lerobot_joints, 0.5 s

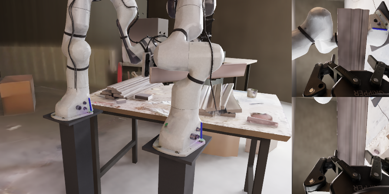R joints 24 36 -7 -97 -32 58 60, 413 -328 235, -69 -72 -12, 6 11 -99, 74. L joints -26 9 -14 -142 -85 97 60, 162 -165 239, -65 -75 -11, 7 8 -99, 88. Camera -807 -624 425, 82 51 -27, 53 -85 1
{"right_j1.pos": 24.1, "right_j2.pos": 36.4, "right_j3.pos": -6.8, "right_j4.pos": -96.6, "right_j5.pos": -32.4, "right_j6.pos": 57.7, "right_j7.pos": 60.3, "right_grip.pos": 84, "left_j1.pos": -26.4, "left_j2.pos": 8.8, "left_j3.pos": -13.6, "left_j4.pos": -142.3, "left_j5.pos": -85.1, "left_j6.pos": 97.0, "left_j7.pos": 59.6, "left_grip.pos": 100}

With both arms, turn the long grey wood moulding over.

{"right_j1.pos": 24.0, "right_j2.pos": 36.8, "right_j3.pos": -6.8, "right_j4.pos": -95.8, "right_j5.pos": -32.4, "right_j6.pos": 57.3, "right_j7.pos": 60.4, "right_grip.pos": 39, "left_j1.pos": -27.1, "left_j2.pos": 10.0, "left_j3.pos": -14.0, "left_j4.pos": -140.3, "left_j5.pos": -88.1, "left_j6.pos": 100.8, "left_j7.pos": 58.2, "left_grip.pos": 100}
